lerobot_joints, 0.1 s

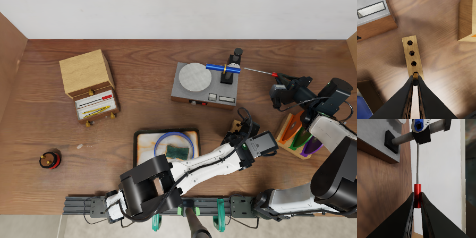R joints -26 99 50 23 -49 -99, 446 -331 172, 87 40 -29, 34 -5 94, 14. L joints -69 119 89 -38 -17 -35, 225 -176 81, 40 -22 -89, -50 -87 -1, 9. Camera 64 35 786, 34 0 -94, 0 -100 0
{"right_j1.pos": -26.1, "right_j2.pos": 99.4, "right_j3.pos": 50.5, "right_j4.pos": 22.8, "right_j5.pos": -48.9, "right_j6.pos": -98.9, "right_grip.pos": 14, "left_j1.pos": -69.1, "left_j2.pos": 118.7, "left_j3.pos": 88.8, "left_j4.pos": -38.0, "left_j5.pos": -16.7, "left_j6.pos": -34.8, "left_grip.pos": 10}

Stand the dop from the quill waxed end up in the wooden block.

{"right_j1.pos": -26.1, "right_j2.pos": 99.4, "right_j3.pos": 50.5, "right_j4.pos": 22.8, "right_j5.pos": -48.9, "right_j6.pos": -98.9, "right_grip.pos": 0, "left_j1.pos": -69.1, "left_j2.pos": 119.9, "left_j3.pos": 89.3, "left_j4.pos": -38.1, "left_j5.pos": -16.3, "left_j6.pos": -34.8, "left_grip.pos": 0}
